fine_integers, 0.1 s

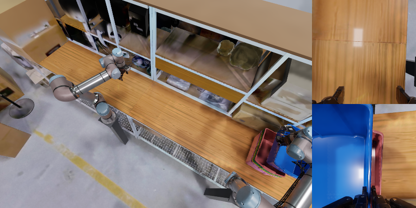R 387 -685 387, 13 -10 -99, 6 99 -9, 8. L 346 680 322, 0 0 -100, -100 -4 0, 88. Camera -303 -58 1479, 41 25 -88, 51 -86 0
38716,-68537,38671,851,30010,-1444,848,34565,67996,32194,22626,-21750,55,8758

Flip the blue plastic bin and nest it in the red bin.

39382,-66778,37706,815,29890,-2005,0,34561,67997,32179,22632,-21747,59,8760
